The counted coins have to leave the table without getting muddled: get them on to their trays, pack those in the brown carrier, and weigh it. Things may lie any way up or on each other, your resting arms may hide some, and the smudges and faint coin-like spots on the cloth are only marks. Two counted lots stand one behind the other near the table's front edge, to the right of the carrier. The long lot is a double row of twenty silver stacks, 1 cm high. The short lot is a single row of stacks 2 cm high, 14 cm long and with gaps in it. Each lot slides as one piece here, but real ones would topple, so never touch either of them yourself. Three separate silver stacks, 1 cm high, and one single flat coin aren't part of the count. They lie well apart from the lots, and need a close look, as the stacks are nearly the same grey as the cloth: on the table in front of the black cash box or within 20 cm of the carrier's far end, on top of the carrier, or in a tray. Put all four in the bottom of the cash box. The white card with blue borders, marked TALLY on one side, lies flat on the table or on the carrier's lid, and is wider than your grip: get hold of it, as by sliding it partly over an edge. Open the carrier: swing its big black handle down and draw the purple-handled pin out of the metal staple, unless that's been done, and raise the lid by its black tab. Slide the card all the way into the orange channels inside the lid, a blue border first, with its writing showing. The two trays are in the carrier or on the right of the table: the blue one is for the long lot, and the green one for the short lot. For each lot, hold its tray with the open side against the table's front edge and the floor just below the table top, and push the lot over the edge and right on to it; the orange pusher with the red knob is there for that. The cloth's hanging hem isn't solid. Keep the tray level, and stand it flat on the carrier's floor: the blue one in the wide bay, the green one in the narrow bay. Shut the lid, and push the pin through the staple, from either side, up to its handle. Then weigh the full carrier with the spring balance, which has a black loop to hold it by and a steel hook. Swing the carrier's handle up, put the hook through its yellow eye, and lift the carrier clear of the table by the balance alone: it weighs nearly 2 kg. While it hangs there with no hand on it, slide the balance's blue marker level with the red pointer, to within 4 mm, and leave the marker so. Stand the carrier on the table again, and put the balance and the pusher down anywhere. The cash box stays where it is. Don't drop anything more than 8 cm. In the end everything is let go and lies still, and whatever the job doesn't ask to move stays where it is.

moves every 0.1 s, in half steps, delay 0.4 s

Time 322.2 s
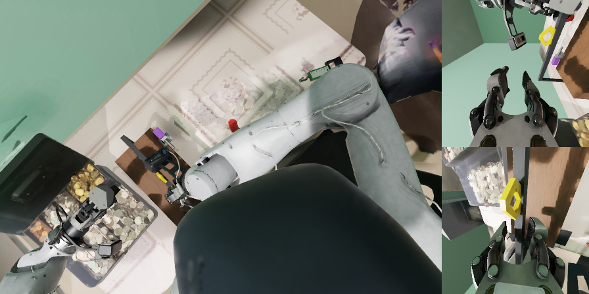C581 R463725253449585486561547563041e557637297 L431696256569491571506600506027e394638164

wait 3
R528466510499502497540
R556430523499506497540
R561448544501514498529
R557488553501520498510
R560512552498524495500e558482504
R543510535499516496500e533478502
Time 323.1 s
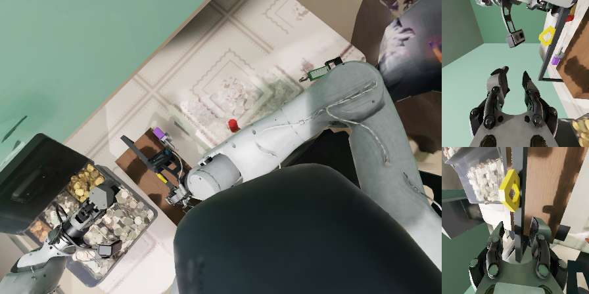C581 R467721253450586486562547563063e560635298 L431696256569491571506600506027e394638164

R539508538501516496500
R548510543499520496500
R560516552498524493500
R542512537498516495500
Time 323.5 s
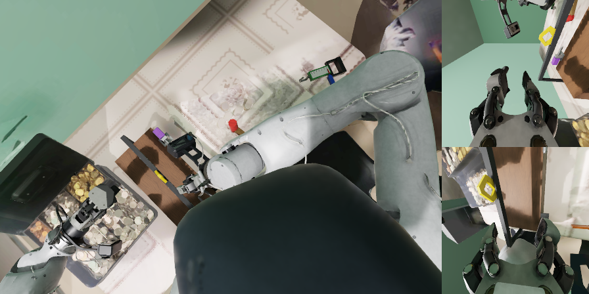C581 R478718262451586491571546554082e573630300 L431696256569491571506600506027e394638164

R540512536499516496500e531484496
R548512543499520496500e538482495
R560514552500524494500
R540510536499518497500
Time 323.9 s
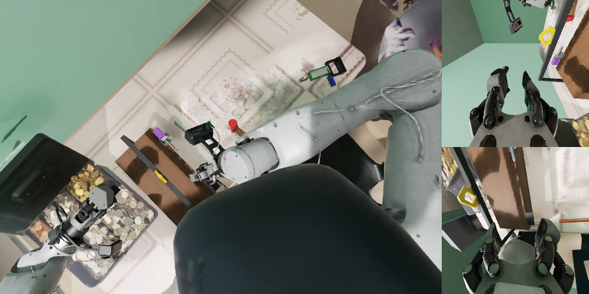C581 R486720269453588497578544544082e581629299 L431696256569491571506600506027e394638164

R541512534499516496500
R549514541498520495500e538490490
R561516550498524495500
R542508537499516496500
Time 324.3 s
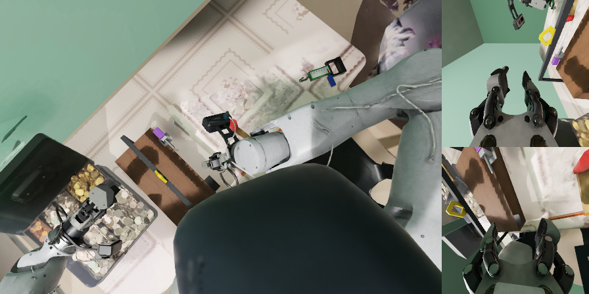C581 R495722277455589503585541534082e589627298 L431696256569491571506600506027e394638164

R540510536499516496500
R548512543499520496500
R562516552500526494500
R542510537499518496500
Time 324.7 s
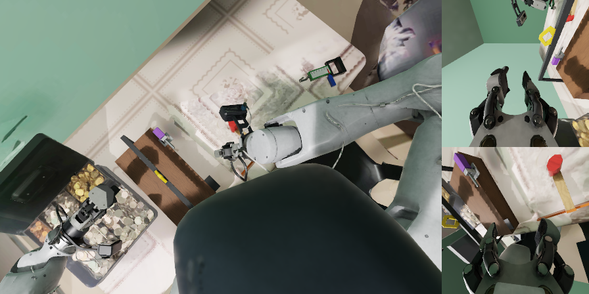C581 R504725284459591507589539522082e596626297 L431696256569491571506600506027e394638164

R540510536499516497500e523490489
R551514542498520495500e526490488
R562516552498524493500
R542510537499516496500
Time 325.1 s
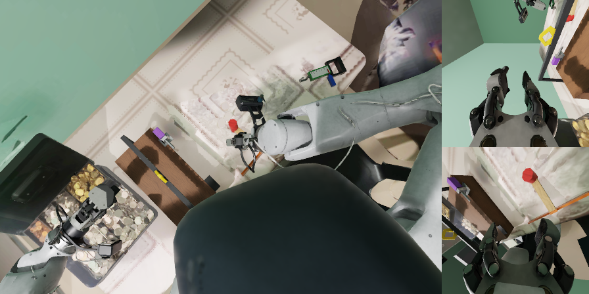C581 R513727292463592512593536510082e603626294 L431696256569491571506600506027e394638164

R542510537499518496500
R551514542499522496500
R562516552500524494500
R543510535499516496500
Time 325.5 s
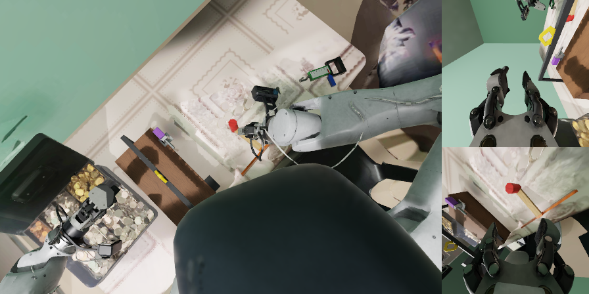C581 R522729299467593515594534498082e608625292 L431696256569491571506600506027e394638164

R541510534499516496500
R551514540498520495500
R562516551498526495500
R543510535499518496500e508492495
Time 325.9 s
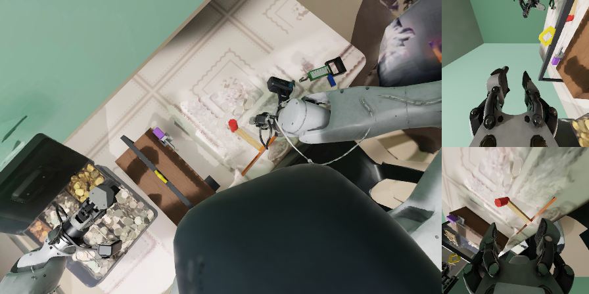C581 R531732307472594519594531485082e613626289 L431696256569491571506600506027e394638164

R543510535499516496500e503492497
R550512544499518496500
R560516552499524496500
R541510534499516496500
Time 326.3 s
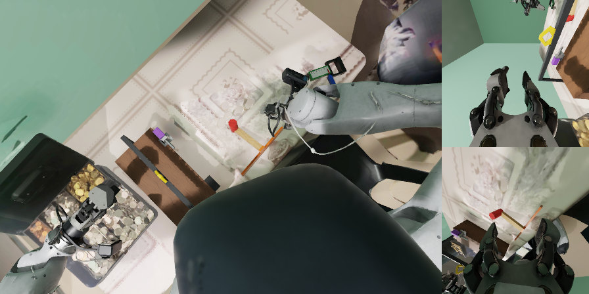C581 R540734314477595521592528472082e616626287 L431696256569491571506600506027e394638164

R541512532499516496500
R552514538498520495500
R563518549498524493500
R544514531498516495500
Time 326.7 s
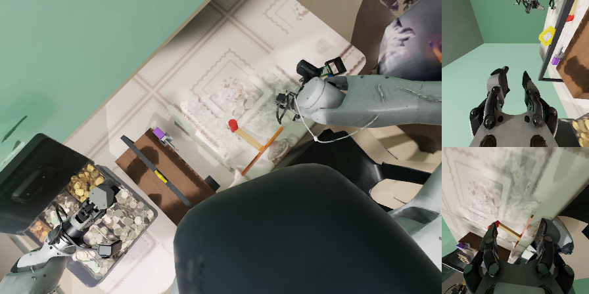C581 R549736322483596523589525461082e617626286 L431696256569491571506600506027e394638164

R542514530498516495500
R550514538498520495500
R559516547499524496500
R540512530499516497500
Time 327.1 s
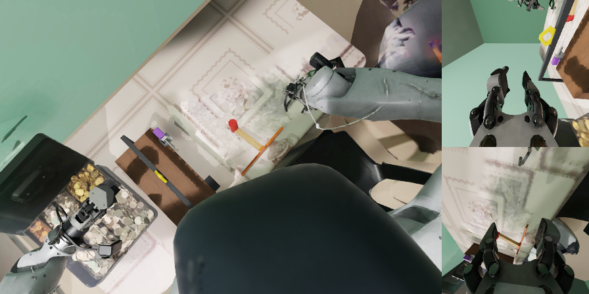C581 R558739330489596524584522450082e618627286 L431696256569491571506600506027e394638164

R540512530499516496500e488496509
R549514539498520495500e483498511
R560514552498522493500
R541510534499516496500
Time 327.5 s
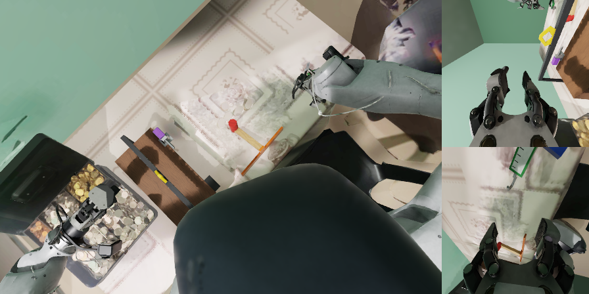C581 R567741337495597524577519439082e617628286 L431696256569491571506600506027e394638164

R538512529499514496500
R548514537498518495500
R559516547498524493500
R540512532499516496500
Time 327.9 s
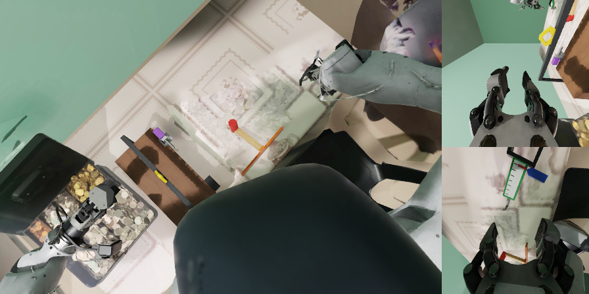C581 R576744345501597524568516429082e615628288 L431696256569491571506600506027e394638164

R538512529499514496500
R548516537498520495500
R556516544498522495500e463518519
R538512531499514496500e469512514
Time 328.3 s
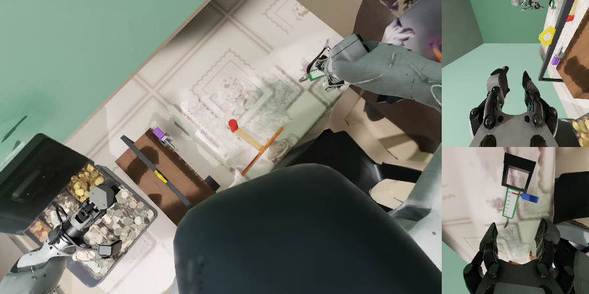C581 R586746352507597523559514421082e612630290 L431696256569491571506600506027e394638164

R533510525500510494500
R530510522499512497500
R530510522499512497500
R524508517499510497500
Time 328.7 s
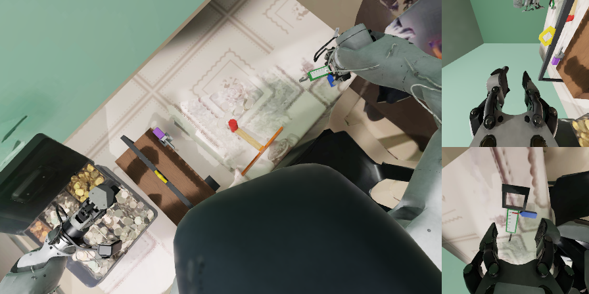C581 R594748359512597520549512414082e608634292 L431696256569491571506600506027e394638164

R517508513499506497500
R514506509499506497500
R512506509
R510506508498504499500
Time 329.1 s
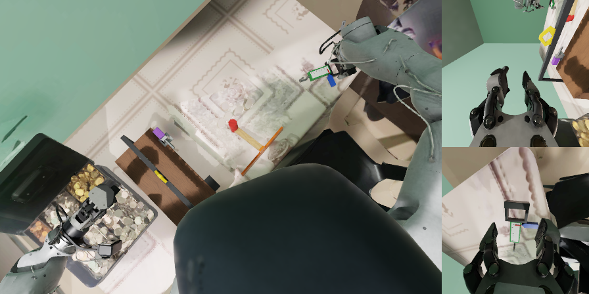C581 R600750364516597519542511410082e604637294 L431696256569491571506600506027e394638164

R512504507498504499500e481506506
R512504507500504500500e481506506
R512502507
R507500505
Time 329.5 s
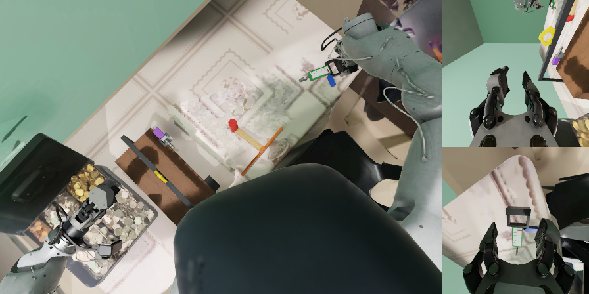C581 R603750366518597518539510408082e601639294 L431696256569491571506600506027e394638164

hold
hold
hold
R501520498499502497500
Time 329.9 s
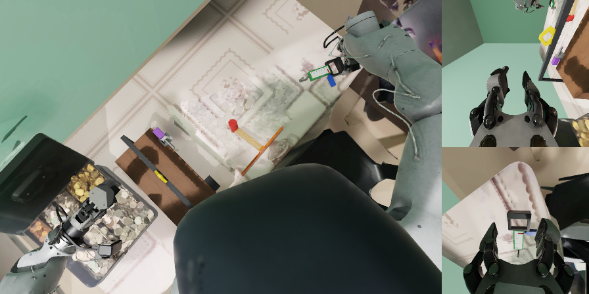C581 R604751367518597518537510408082e598640295 L431696256569491571506600506027e394638164

R501534498
R496538494
R498532495
R499518497
R499516497
